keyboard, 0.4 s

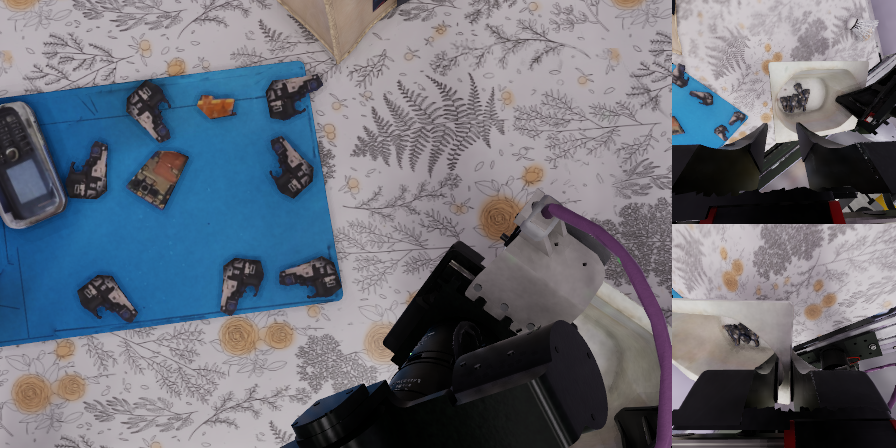R 271 719 -173, -1 91 41, 79 26 -55, 12. L 112 634 -85, 43 84 34, 79 -17 -59, 44. Camera 849, 1 100 -1, 100 -1 0

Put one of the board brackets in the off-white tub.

R> x12 L> a71 f76 w25 i2 e12 j9 z15
